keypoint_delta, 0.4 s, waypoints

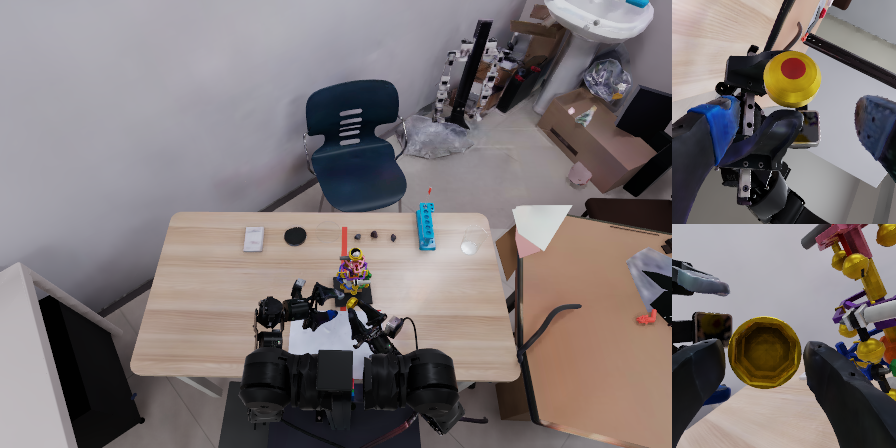R 36 1053 386, -54 -39 74, 57 48 67, 38. L -11 1038 384, 89 39 25, 27 -88 40, 64. Camera 1249, -1 85 53, 100 2 0

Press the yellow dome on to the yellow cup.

R498500501520517524476480473 L500500500499504498501496501
